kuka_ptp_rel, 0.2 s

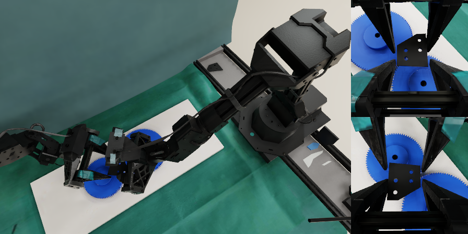R joints -5 15 28 104 -21 -83, 111 10 80, 40 59 -70, 82 -57 0, 48. L joints 37 20 22 113 -56 -62, 129 35 81, -48 -61 -63, -80 60 3, 48. Camera -116 -33 699, 40 -24 -88, -52 -86 0

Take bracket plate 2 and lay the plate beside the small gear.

R: GRIP(39.3)
L: PTP_REL {A1 -0.03, A2 0.00, A3 -0.05, A4 0.10, A5 0.03, A6 -0.13}
L: GRIP(5.9)
